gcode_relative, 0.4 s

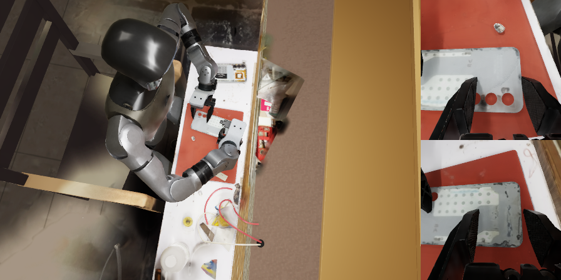R 233 58 20, -11 70 -71, 99 0 -15, 46. L 117 72 19, 8 -70 -71, -100 -2 -10, 45. Camera 268 -267 1024, -9 26 -96, 94 33 0

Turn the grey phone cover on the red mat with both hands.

T1 G91 G1 X4.3 Y1.3 Z7.7 A-0.1 B0.8 C0.4 S63.6
T2 G91 G1 X-11.3 Y-1.0 Z9.4 A0.0 B-0.2 C0.5 S63.7
